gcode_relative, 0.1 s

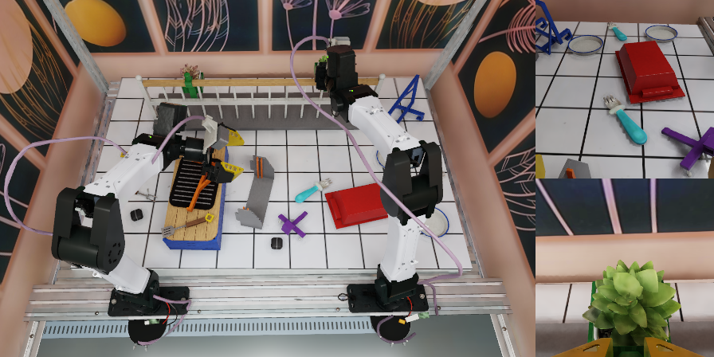R 578 -182 233, 90 -1 -44, -1 -100 -1, 15. L 307 68 210, 0 -96 -29, -100 0 1, 73. Camera -164 1 945, 48 0 -88, -1 -100 0

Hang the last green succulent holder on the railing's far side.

T1 G91 G1 X0.3 Y0.2 Z-3.4 A0.0 B0.0 C0.0 S0.3
T2 G91 G1 X0.0 Y0.0 Z0.0 A0.0 B0.0 C0.0 S74.4
